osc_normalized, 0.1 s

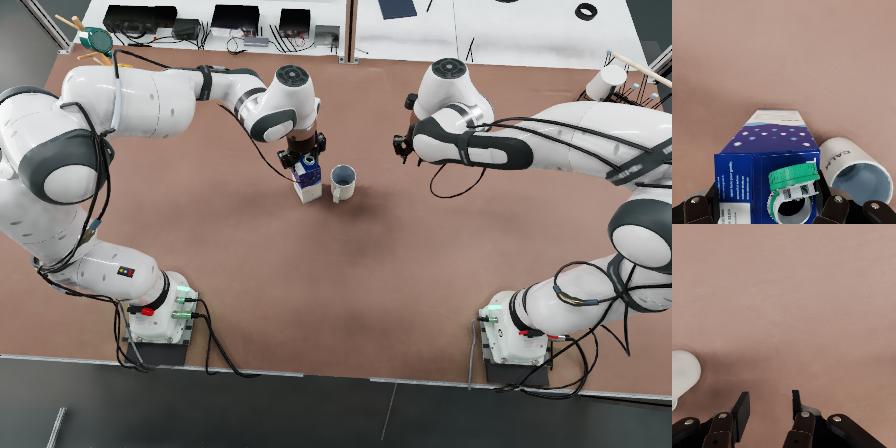R 398 -195 211, 0 0 -100, -15 -99 0, 40. L 388 124 177, 0 0 -100, 53 -85 0, 70. Camera -175 4 1117, 37 1 -93, 6 -100 1

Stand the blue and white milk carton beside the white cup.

[0.000, 0.000, 0.000, 0.000, 0.000, 0.000, 0.10, 0.003, 0.000, 0.002, 0.000, 0.000, 0.000, 0.32]
